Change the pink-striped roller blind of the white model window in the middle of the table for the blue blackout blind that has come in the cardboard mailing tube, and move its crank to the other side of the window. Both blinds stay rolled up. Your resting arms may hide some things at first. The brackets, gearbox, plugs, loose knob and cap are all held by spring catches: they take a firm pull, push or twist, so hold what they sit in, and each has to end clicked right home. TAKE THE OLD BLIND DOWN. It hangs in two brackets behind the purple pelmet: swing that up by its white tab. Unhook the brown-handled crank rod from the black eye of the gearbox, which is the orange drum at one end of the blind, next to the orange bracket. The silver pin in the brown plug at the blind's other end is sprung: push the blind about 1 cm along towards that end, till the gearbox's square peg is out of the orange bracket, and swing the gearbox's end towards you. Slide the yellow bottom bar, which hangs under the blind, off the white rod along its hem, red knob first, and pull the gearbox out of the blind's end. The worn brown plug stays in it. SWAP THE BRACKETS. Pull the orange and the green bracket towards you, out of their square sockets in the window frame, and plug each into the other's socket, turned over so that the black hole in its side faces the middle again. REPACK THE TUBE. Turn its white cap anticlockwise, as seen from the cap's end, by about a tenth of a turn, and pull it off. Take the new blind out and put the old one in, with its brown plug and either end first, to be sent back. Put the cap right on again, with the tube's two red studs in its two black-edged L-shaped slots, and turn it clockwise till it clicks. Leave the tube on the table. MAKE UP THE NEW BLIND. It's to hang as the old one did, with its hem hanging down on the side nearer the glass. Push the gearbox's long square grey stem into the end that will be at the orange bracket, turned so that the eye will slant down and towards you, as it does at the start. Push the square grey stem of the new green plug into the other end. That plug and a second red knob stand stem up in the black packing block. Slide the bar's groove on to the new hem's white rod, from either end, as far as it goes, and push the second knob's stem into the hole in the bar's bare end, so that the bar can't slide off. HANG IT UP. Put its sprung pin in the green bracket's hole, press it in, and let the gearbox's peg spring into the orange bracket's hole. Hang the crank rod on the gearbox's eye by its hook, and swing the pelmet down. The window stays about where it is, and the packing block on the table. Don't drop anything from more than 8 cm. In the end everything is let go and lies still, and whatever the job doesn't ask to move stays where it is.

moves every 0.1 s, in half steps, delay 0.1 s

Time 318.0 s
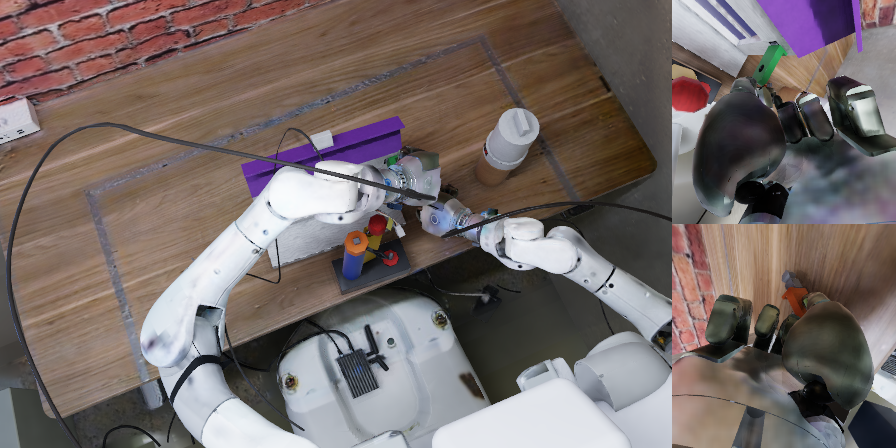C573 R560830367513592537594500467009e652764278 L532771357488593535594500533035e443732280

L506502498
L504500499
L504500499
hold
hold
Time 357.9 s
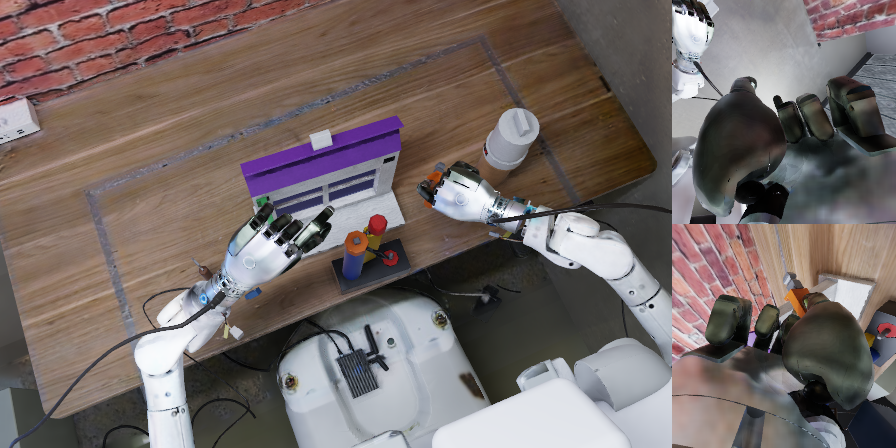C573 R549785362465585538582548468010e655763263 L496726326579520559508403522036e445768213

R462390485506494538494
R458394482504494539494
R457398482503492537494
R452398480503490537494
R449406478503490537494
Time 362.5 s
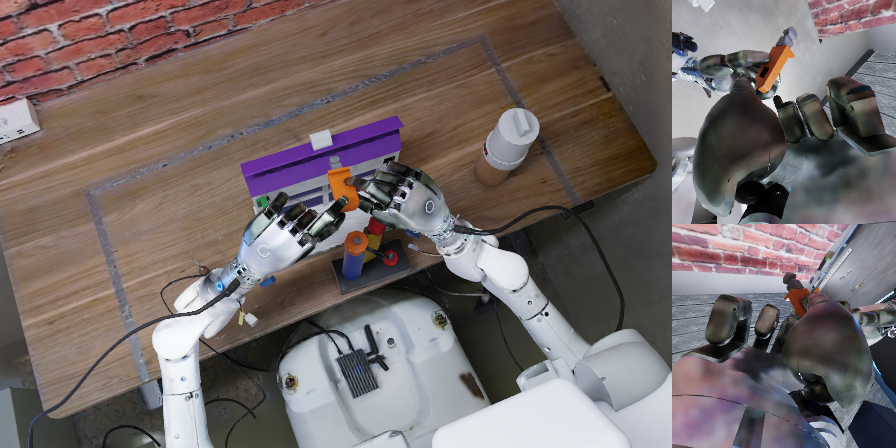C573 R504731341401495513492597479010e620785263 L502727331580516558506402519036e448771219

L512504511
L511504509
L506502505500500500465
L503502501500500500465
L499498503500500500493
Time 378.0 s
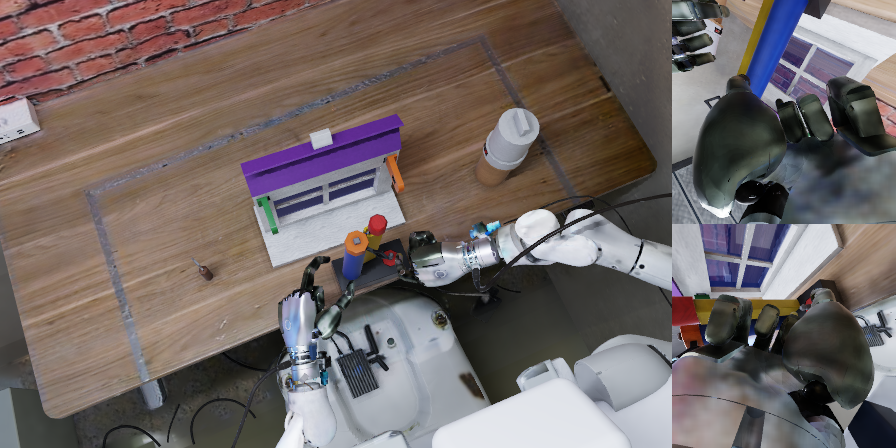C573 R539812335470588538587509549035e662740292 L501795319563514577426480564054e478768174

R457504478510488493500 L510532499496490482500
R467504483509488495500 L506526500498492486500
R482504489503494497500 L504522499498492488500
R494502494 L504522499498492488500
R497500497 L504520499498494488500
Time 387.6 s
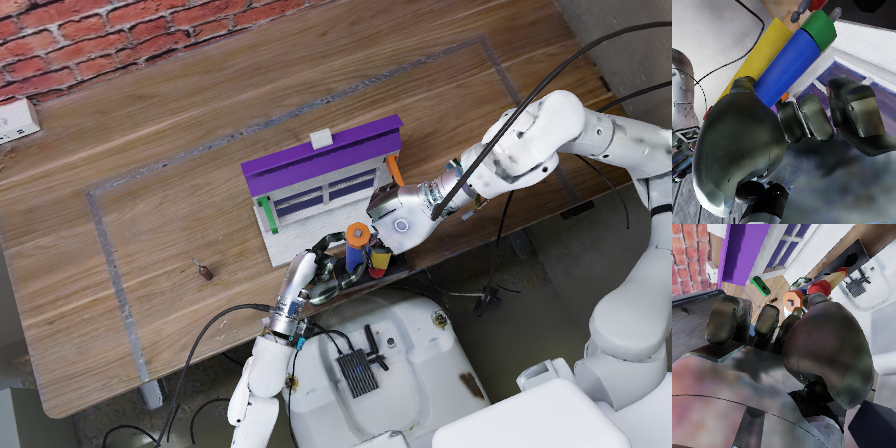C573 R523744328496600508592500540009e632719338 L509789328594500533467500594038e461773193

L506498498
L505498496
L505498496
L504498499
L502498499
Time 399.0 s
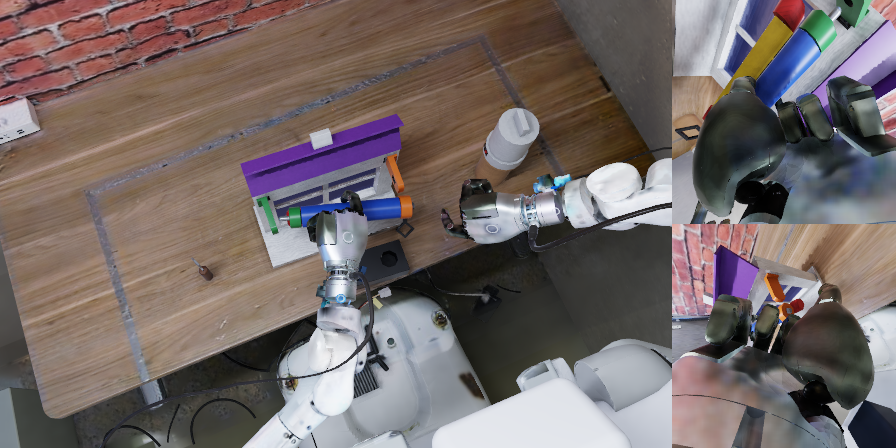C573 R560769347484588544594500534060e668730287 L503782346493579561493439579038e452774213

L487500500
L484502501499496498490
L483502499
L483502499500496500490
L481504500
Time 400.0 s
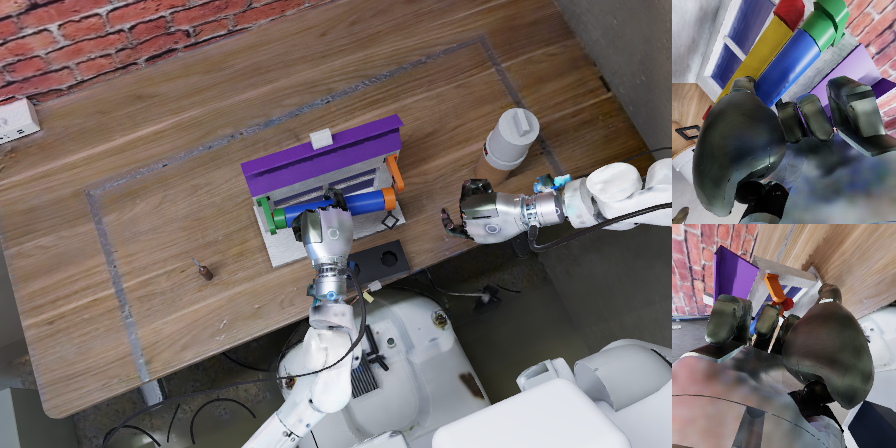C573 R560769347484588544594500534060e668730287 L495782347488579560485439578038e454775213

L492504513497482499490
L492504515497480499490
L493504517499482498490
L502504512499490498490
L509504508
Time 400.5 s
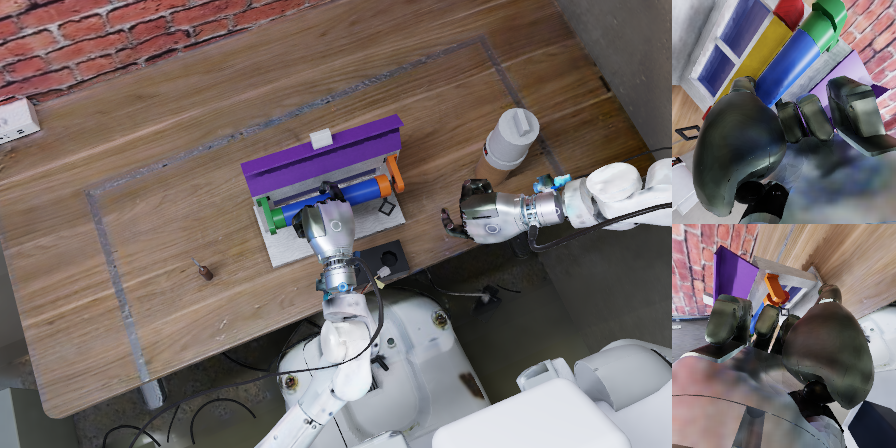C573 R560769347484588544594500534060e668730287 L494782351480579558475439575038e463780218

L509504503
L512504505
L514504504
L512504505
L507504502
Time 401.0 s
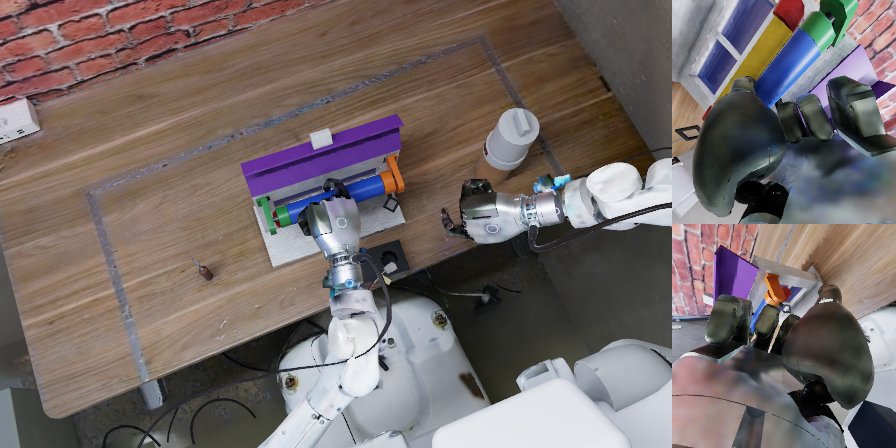C573 R560769347484588544594500534060e668730287 L496782352480579558474439575038e466782220

L503504501
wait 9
L500500500500500500523
L500500500500500500523
L500500500500500500516
hold
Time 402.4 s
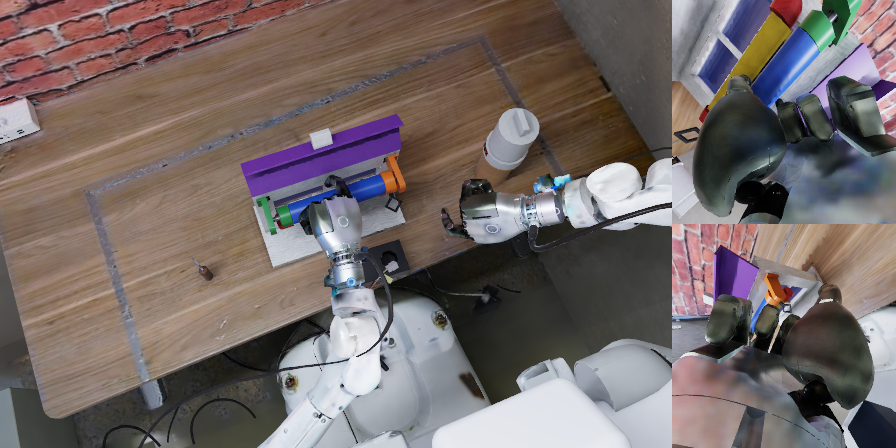C573 R560769347484588544594500534060e668730287 L497782352480579558474439575053e467782220

hold
hold
hold
L507476481
L513452462
L512446446501498491500
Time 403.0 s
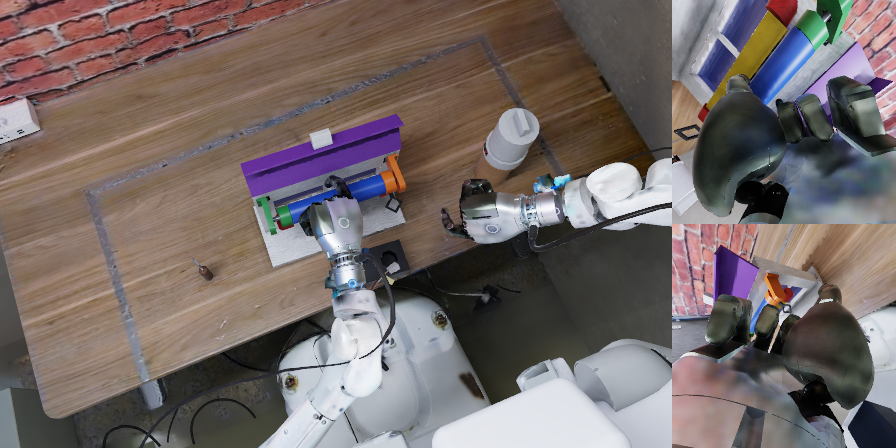C573 R560769347484588544594500534060e668730287 L497778350480579558474439575055e467782219

L505456437499494484500
L486488435496492480500
L470512438493492479500
L458526436491492480500
L472516459494494489500
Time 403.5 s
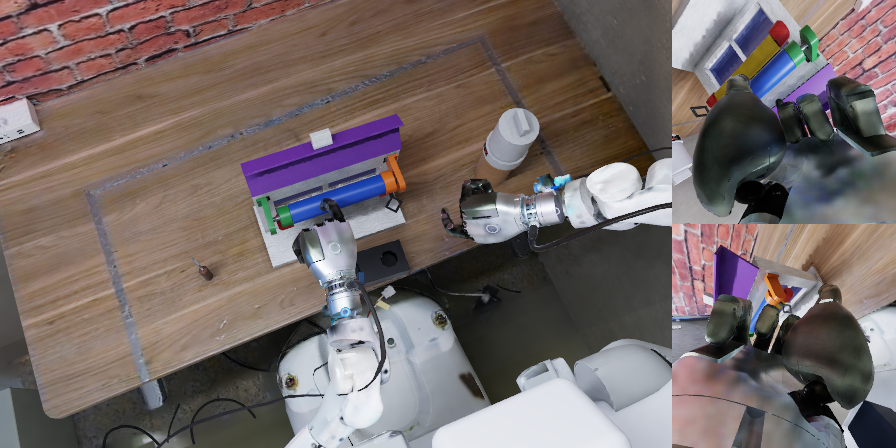C573 R560769347484588544594500534060e668730287 L495773335489583555462446575055e466781210

L470520465495492491500
L459530458494492487500
L451534451493490485500
L466522465496492493500
L465524469498492492500
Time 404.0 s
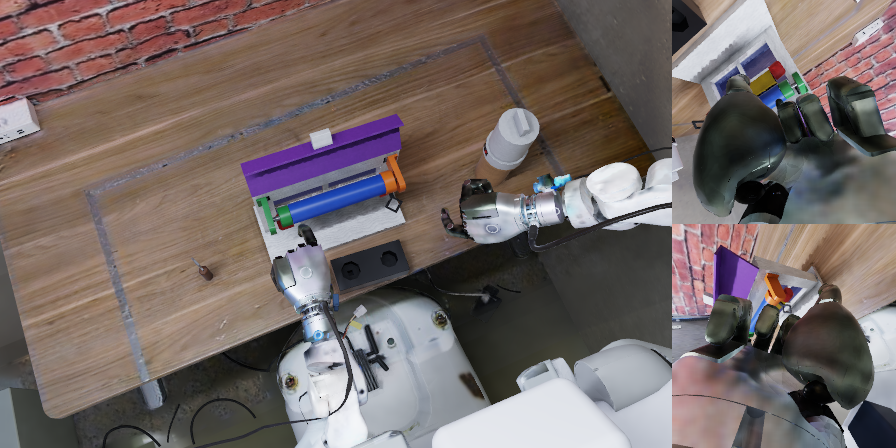C573 R560769347484588544594500534060e668730287 L486779325495586550451454574055e460775198

L456534466496490487500
L445540459496488487500
L464522474498492492500
L461526477498490492500
L452534473500486485500
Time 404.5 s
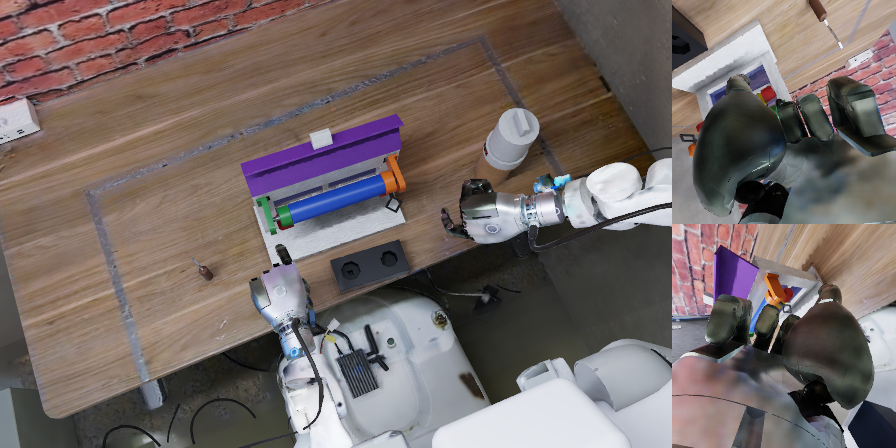C573 R560769347484588544594500534060e668730287 L477786318500587548441461570055e455767190

L440540469500484485500e493460452
L460524479499490492500e511480457
L454524481501488491496
L446536482504486486500
L430540478502482487500e535484447
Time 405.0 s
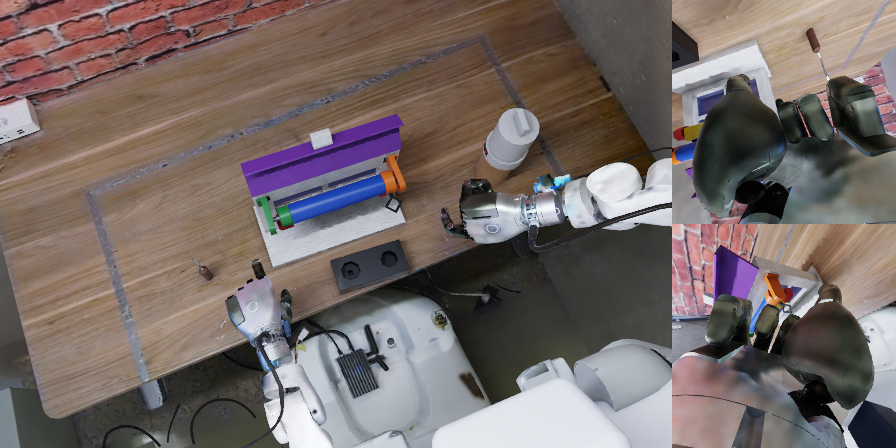C573 R560769347484588544594500534060e668730287 L466795314507586550429470563054e455761181

L453522485500488494500e537498463
L451524491503486491500
L446534494507486483500
L434538490508482485500
L427534496510482484500
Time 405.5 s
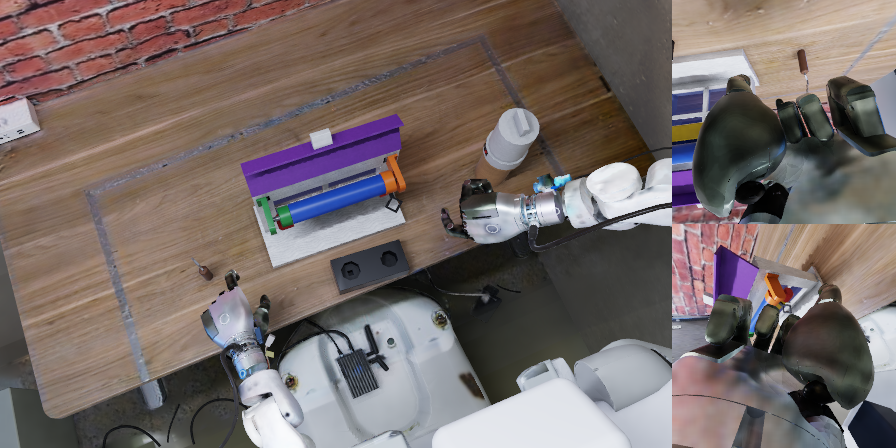C573 R560769347484588544594500534060e668730287 L453803311513582556418478552054e464761173

L432540503510482480500
L434532502508484487500
L437530507510486484500
L437530514511486482500
L435530512510484484500
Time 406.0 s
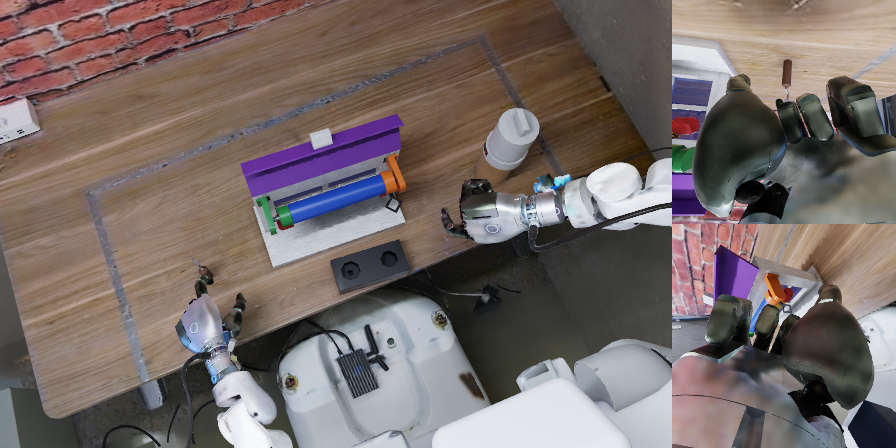C573 R560769347484588544594500534060e668730287 L441812313519575563410488541054e472764172

L459514509506490494500
L470512510505494494500
L473514513505494490500
L466516511504494492500
L471512509505494494500
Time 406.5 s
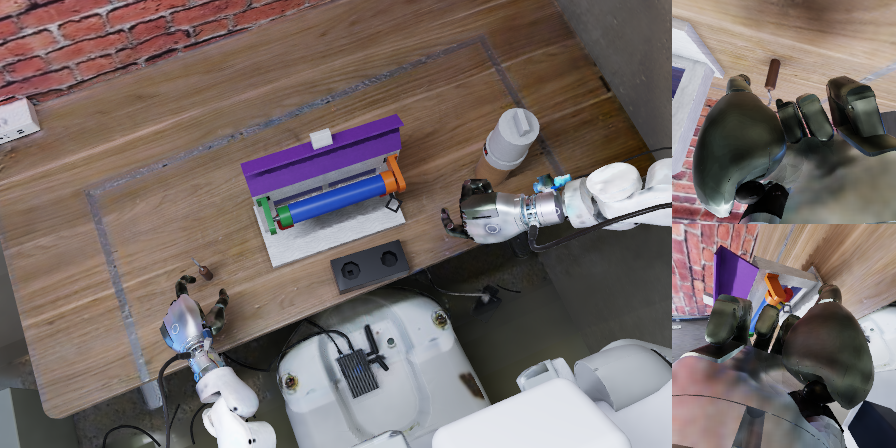C573 R560769347484588544594500534060e668730287 L432817316521569569406495534054e474769176

L477510507503496495500
L483508505503496495500
L483506505503496495500
L485506505
L485506505501498496500
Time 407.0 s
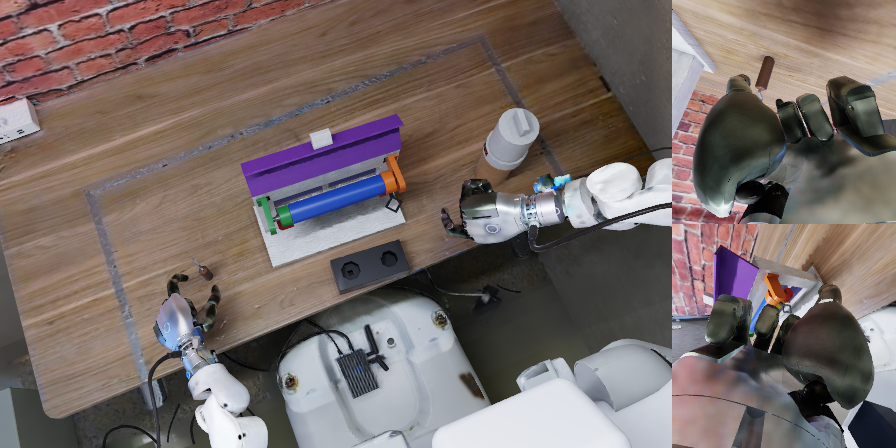C573 R560769347484588544594500534060e668730287 L428819318522567571405498531054e475771179

L487506504501498496500
L490504503
L496502501
hold
hold
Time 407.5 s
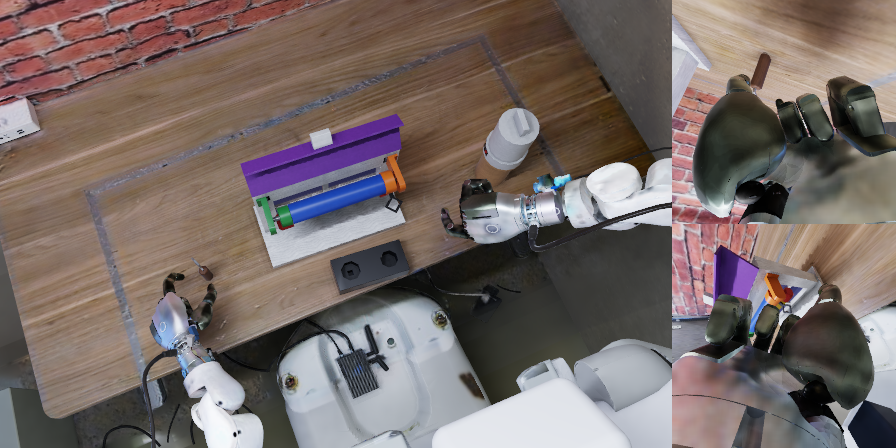C573 R560769347484588544594500534060e668730287 L426820318522566572405500530054e474772180

hold
L502510512
L505520523
L506514519
L505514517
L502516518
L504516520
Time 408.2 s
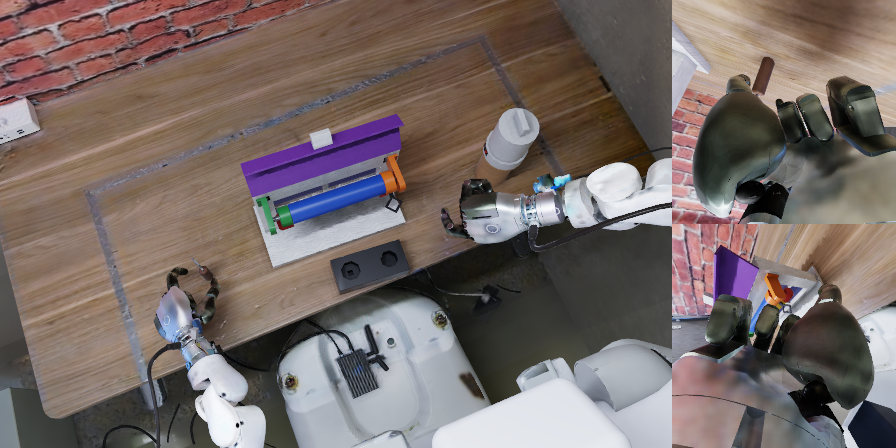C573 R560769347484588544594500534060e668730287 L427824323523566572405500530054e474774184

L504508511
L503508510502502499500
L501510510
L501510510
L502508512
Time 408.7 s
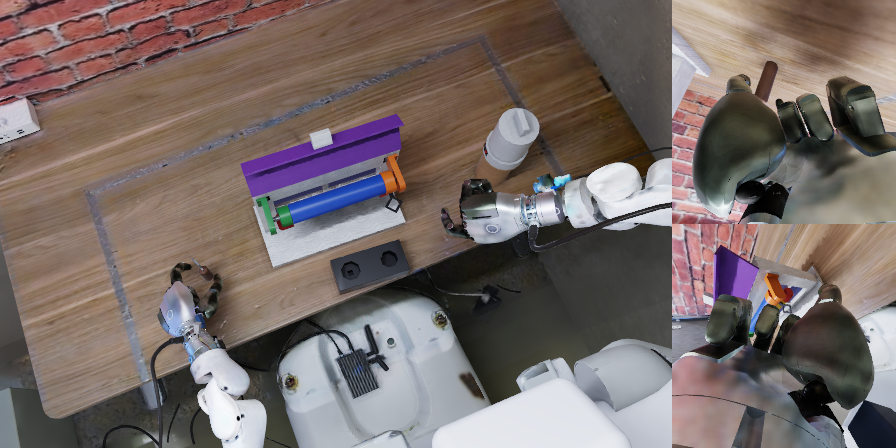C573 R560769347484588544594500534060e668730287 L428826326524565572405500531054e474776187

L504508511
L503506510
L502504506500500500460
L499502503501500502460
L500500500501500502476
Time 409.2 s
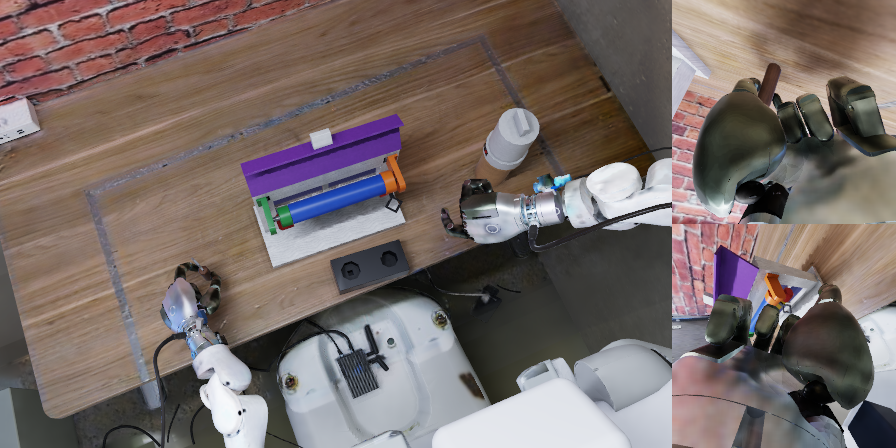C573 R560769347484588544594500534060e668730287 L428828328524565572405500531021e473777189

L500500500500500500486
L500500500500500500486
L500500500500500500486
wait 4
L503466497497504499490
L505430494497508499490
L511410482497520497490
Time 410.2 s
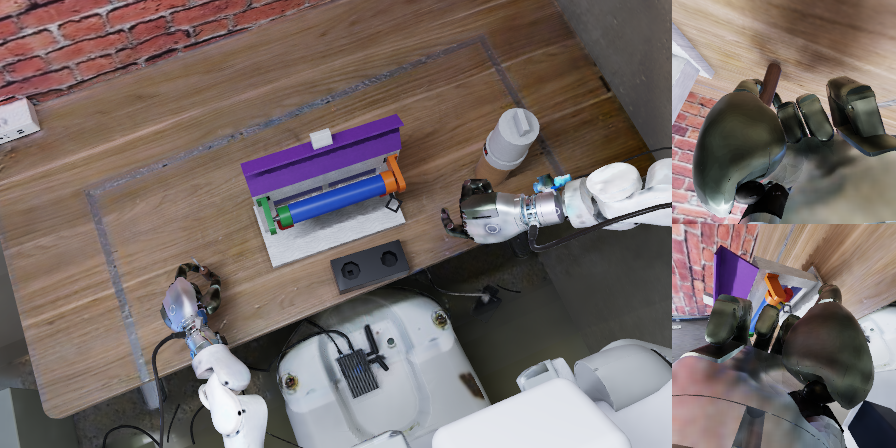C573 R560769347484588544594500534060e668730287 L429824327526566571406502533017e472775187

L523416467491530492490
L532422456489532491490
L538422454491532490490
L556426457491530490490
L566428462491526492490
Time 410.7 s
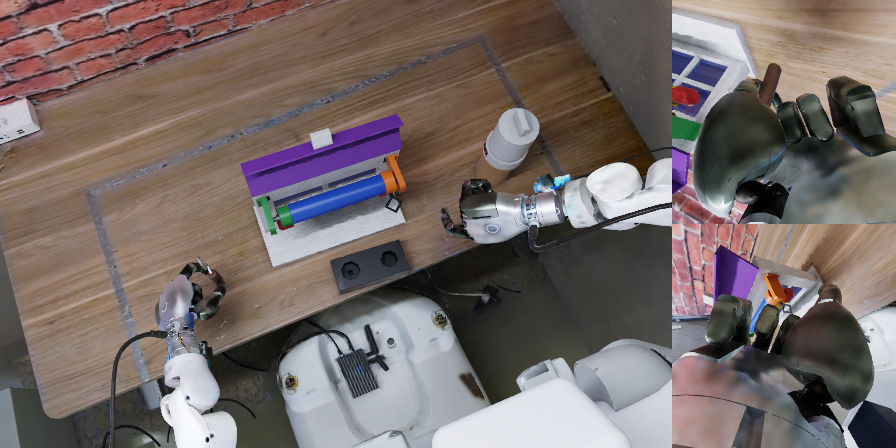C573 R560769347484588544594500534060e668730287 L440805319550566556418515556017e463765178

L571448479497516497490
L565466494501506502490
L573478498
L551486501
L552494506502504499490e492496502
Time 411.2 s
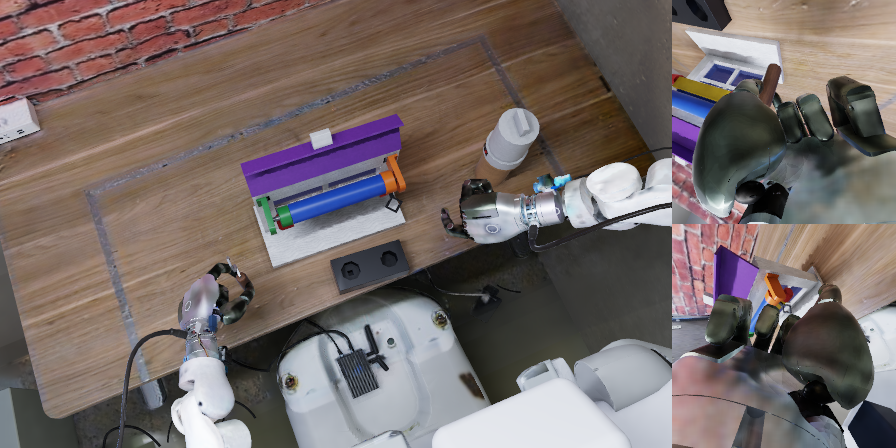C573 R560769347484588544594500534060e668730287 L458794316557566549425518563017e462761175

L559498515503500503490e490500507
L579500517
L560498510
L557500515505504503490
L560506523506500506490
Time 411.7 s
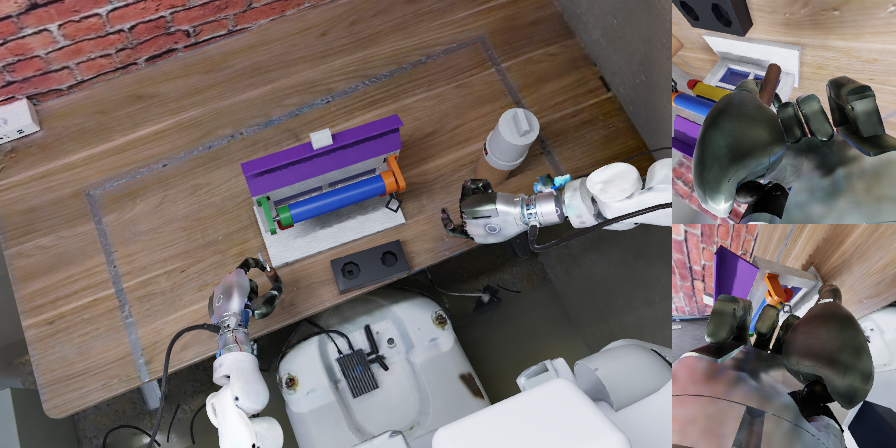C573 R560769347484588544594500534060e668730287 L469793319555566551424515563017e461763177

L581512524505504503490
L560506517
L555508516503504501490
L558512524504502505490
L577516526505504503490
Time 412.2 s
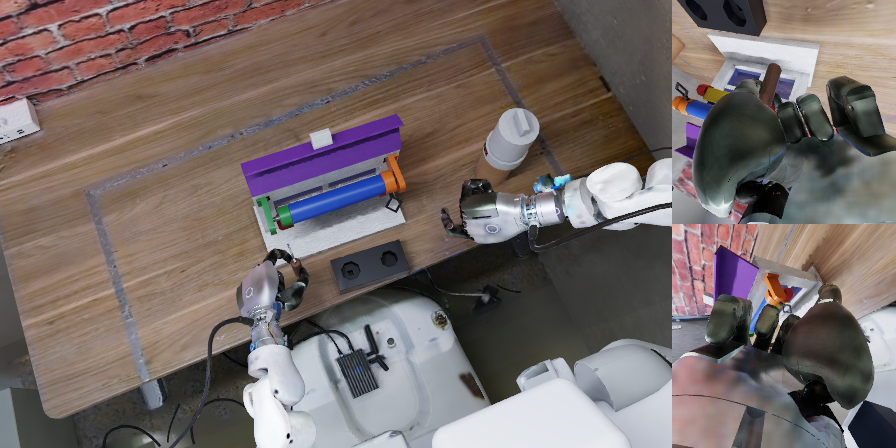C573 R560769347484588544594500534060e668730287 L482795324552566553423509564017e460767184

L556512518
L554516517500504500490
L556516524503504503490
L572520529505506503490
L550516518
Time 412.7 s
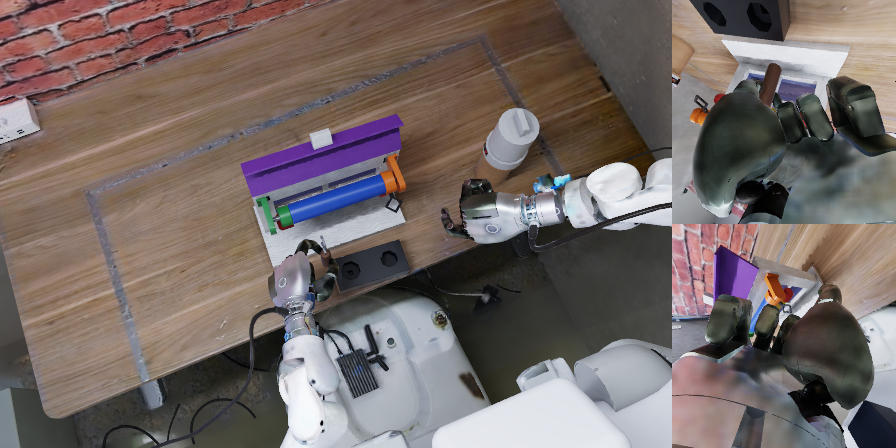C573 R560769347484588544594500534060e668730287 L496799330552566554425505566017e462773193

L552518517500504500490
L554518525503504501490
L572522527503506501490e542530533
L548516518e533520519
L554520517500506500490
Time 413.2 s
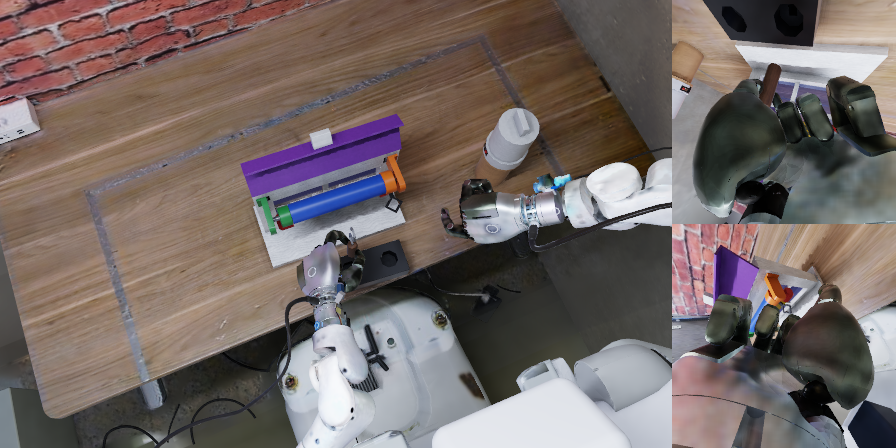C573 R560769347484588544594500534060e668730287 L510803335552566554427502568017e469780201

L556522524503506501490
L563522526503506501490
L543516518
L536512516500504500490
L532512515
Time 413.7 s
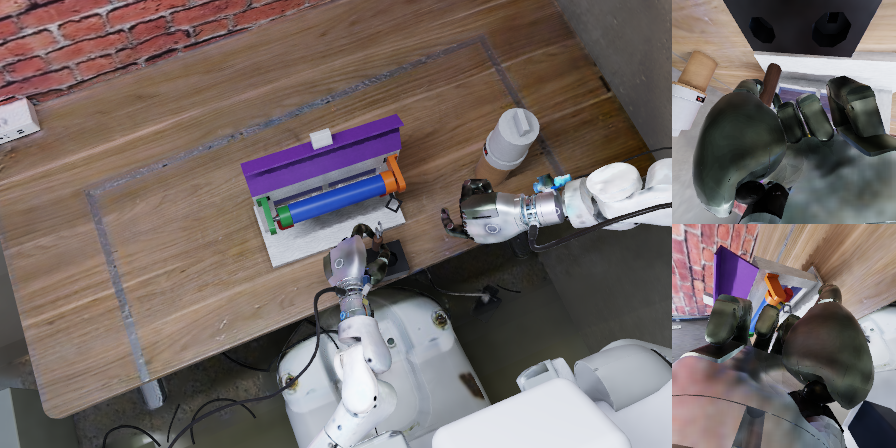C573 R560769347484588544594500534060e668730287 L522808340554566553430501571017e475783207

L531512513501504502490e526508509
L526510510e525506505
L521512506
L516510505
L514506506502502499490
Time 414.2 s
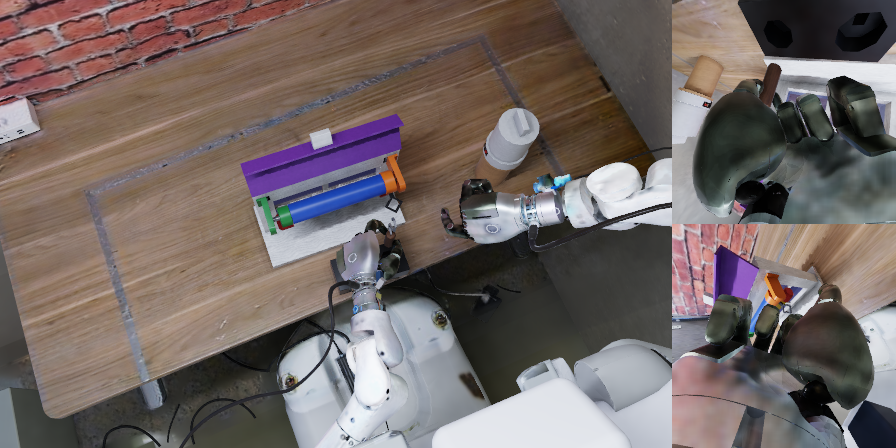C573 R560769347484588544594500534060e668730287 L529810343555566551431500573017e480785210

L513506506
L510506505
L512506505
L508502504
hold
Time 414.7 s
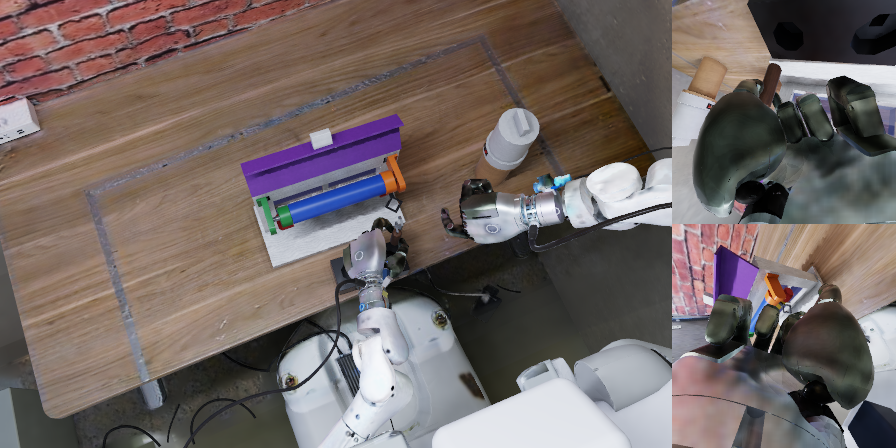C573 R560769347484588544594500534060e668730287 L532811344556565551432500573017e482786211

hold
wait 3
L496500514500504500490
L493500525500506500490
L484498530501506502490
L484498528
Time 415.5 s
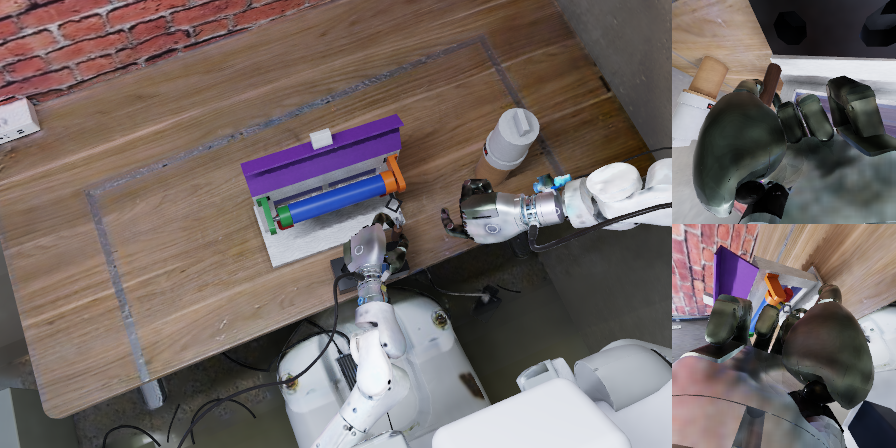C573 R560769347484588544594500534060e668730287 L531811348558565550434500576017e481786214

L485500526
L490500522
L495508512
L499516504
L499522503
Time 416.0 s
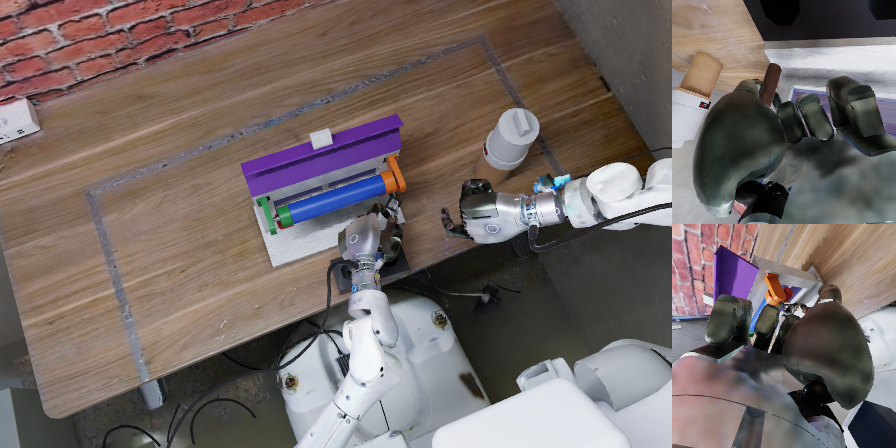C573 R560769347484588544594500534060e668730287 L529812352557565550435500576017e479786218

L498522501
L498518501
L498516501
L498516501
L496516501
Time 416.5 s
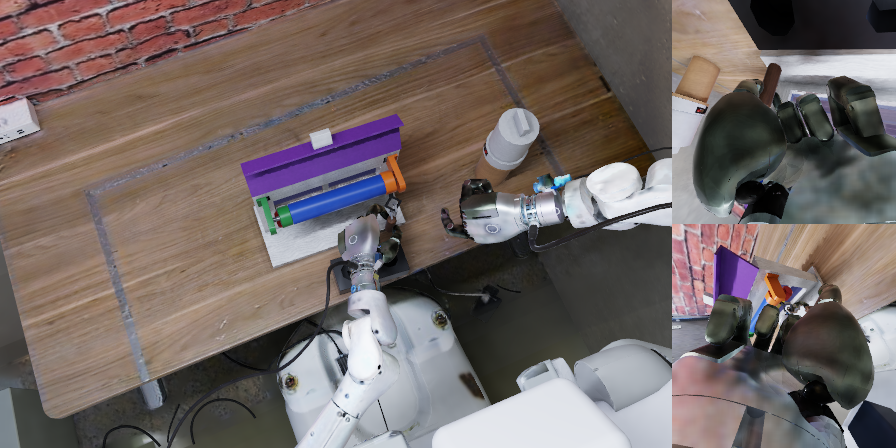C573 R560769347484588544594500534060e668730287 L529817353557565550435499576017e480786217

L498514501
L498508501
L499504498
hold
hold
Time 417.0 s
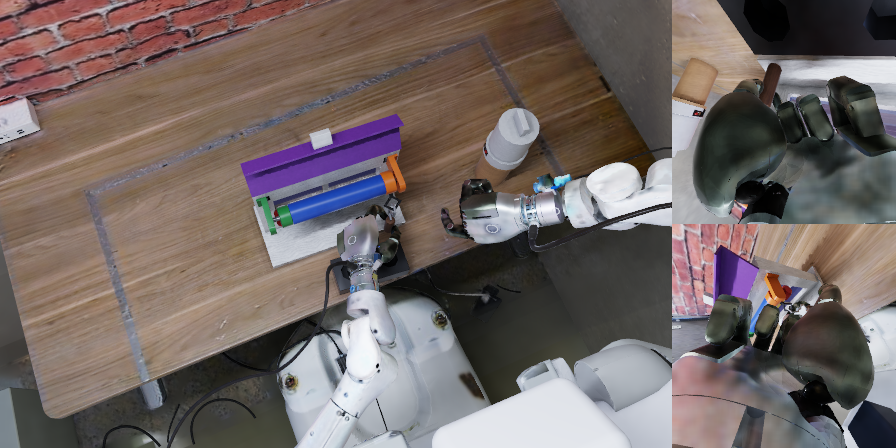C573 R560769347484588544594500534060e668730287 L529818353557566549435500576017e480786217

R475512508502500512500 L500502500500502500538
R449526516503498522500 L500502500500502500538
R452528507500496521500 L497502499500500500525
R451520505500494525500
R444510514502492533500
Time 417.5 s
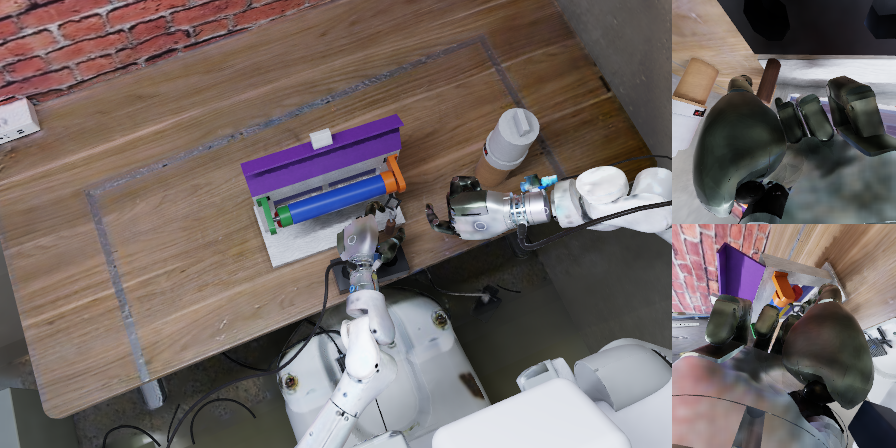C573 R552772351472584546593511536060e666736285 L529818353557565549435500576049e479786217

R438502518500492532500 L488486487
R437492518499492530500 L474470477
R449488518500492521500 L472470477
R451482518497494511500 L474470479
R446470521498494507500 L473470475
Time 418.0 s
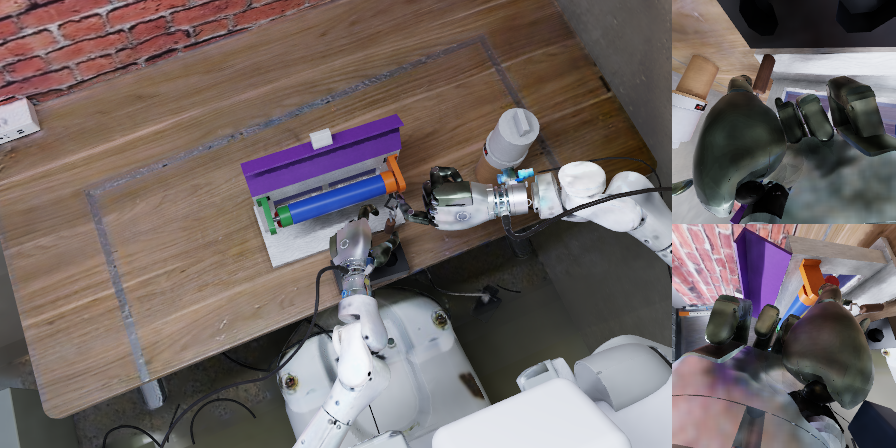C573 R537770355450574544585533542060e663742288 L525814350558565549435500576049e476785213

R442462523499494504500 L469466476
R463476516e478504543 L480480483
R465472515499498496500e474502550 L473490473
R455460516497498490500 L461494458
R446446521501496489500 L449492451
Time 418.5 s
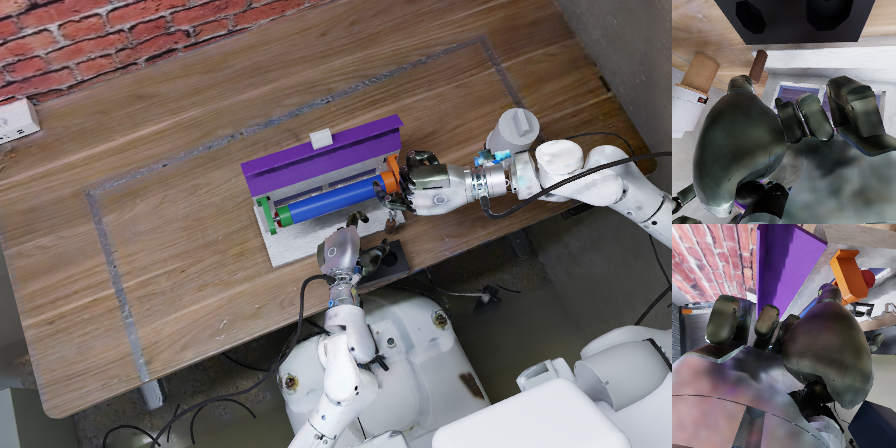C573 R526763359448575540583534544060e657739303 L518808343558565549435500576049e470782207

R467468515502498493500e463500556 L467494469
R466468513500500487500e450508562 L466498467
R454456513498502482500 L461498456
R443436518500500481500 L448502447
R463460510501498489500 L466502467
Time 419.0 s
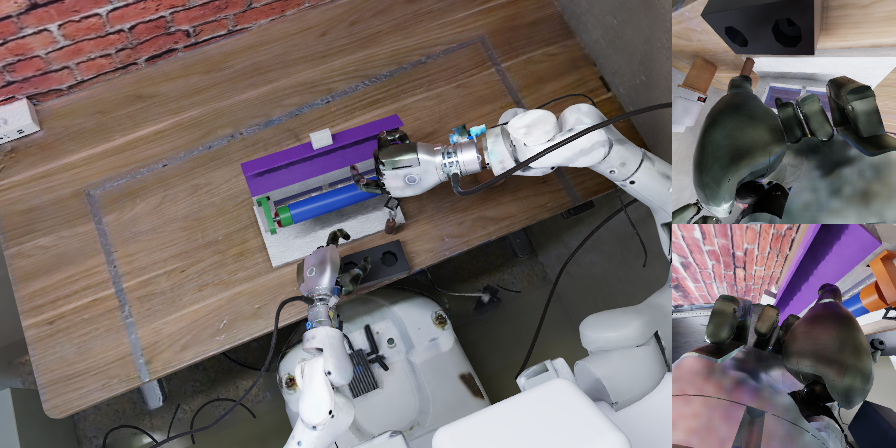C573 R514752363460583539588522542060e643734324 L507807332558565549435500576049e463774193

R463464510502500487500 L464500465
R459466509500506479500 L459494456
R451456509502504480500 L449498453
R466470507501502485500 L466500467
R468482504503504489500 L484500484
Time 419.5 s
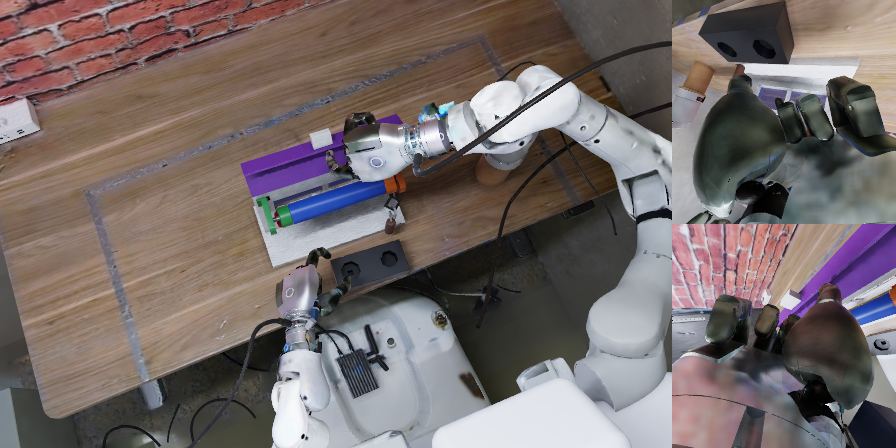C573 R506744365472587540591511540060e628727338 L499807324558565549435500576049e459765183

R468490504503506491500 L496498495
R468492500502504493500
R475492500501504496500
R479494500501502496500
R481494500501502496500
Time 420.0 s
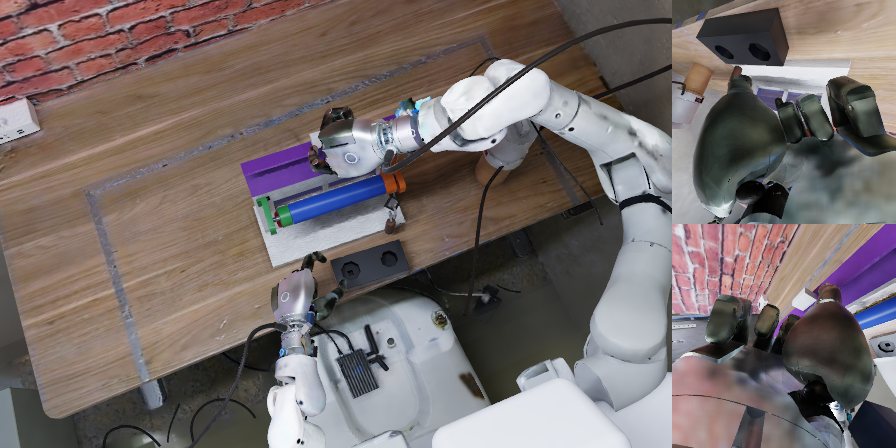C573 R500741366480588543593504536060e619722343 L497807322557565549435500576049e458764181

R484494501
R483494499501502497500
R485496500501504496500
R487496498
R492498501
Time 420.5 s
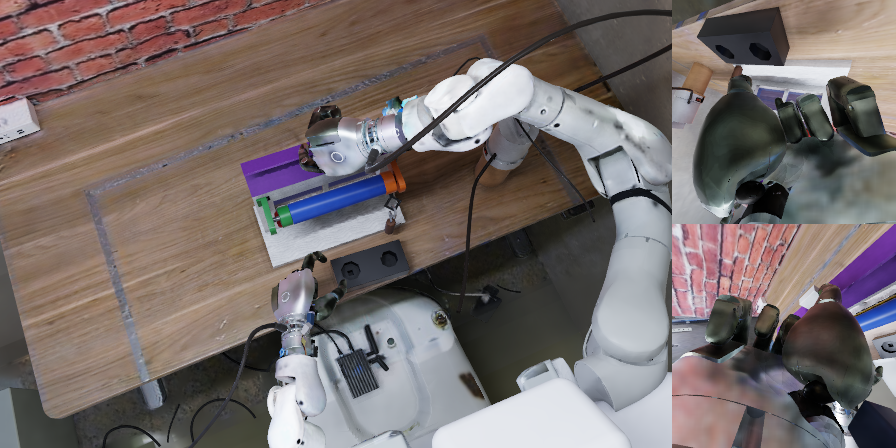C573 R496740367484588544594501533060e614719345 L497807322558565549435500576049e458763181

hold
hold
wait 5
R497514505
R497524509
R497528509
